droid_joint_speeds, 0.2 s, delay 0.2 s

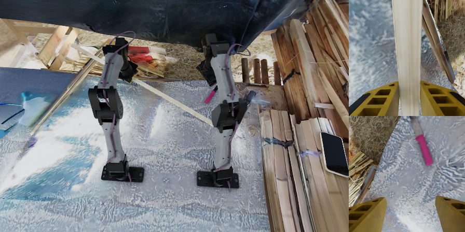R joints 12 127 141 -90 5 65, 452 -149 210, 25 -4 -97, -78 -60 -18, 61. L joints 3 125 122 -73 6 -58, 476 238 142, 24 -9 -97, 84 -49 25, 22. Camera -136 -7 918, 46 1 -89, 6 -100 2

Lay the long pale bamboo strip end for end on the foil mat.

[0.27, -0.37, -0.48, 0.23, 0.12, 0.83, 0.36, -0.53, -0.32, -0.36, 0.15, -0.30, -1.02, 1.00]
